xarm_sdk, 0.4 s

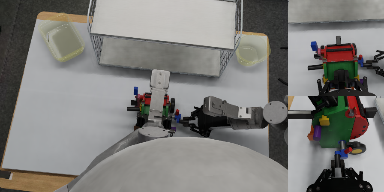R 358 -67 43, -1 83 -56, 100 4 4, 12. L 340 32 131, 52 1 -85, 2 -100 0, 14. Camera 96 34 1021, 32 4 -95, 11 -99 0
right.set_servo_cartesian([357.6, -67.5, 42.8, 175.9, -55.7, 95.4])
right.set_gripper_position(142)
left.set_servo_cartesian([340.3, 32.5, 130.7, -180.0, -31.4, 1.1])
left.set_gripper_position(167)

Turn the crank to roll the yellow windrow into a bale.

right.set_servo_cartesian([374.4, -66.9, 53.4, 174.4, -56.3, 95.8])
right.set_gripper_position(0)
left.set_servo_cartesian([340.4, 32.7, 130.7, -179.9, -31.4, 1.1])
left.set_gripper_position(0)
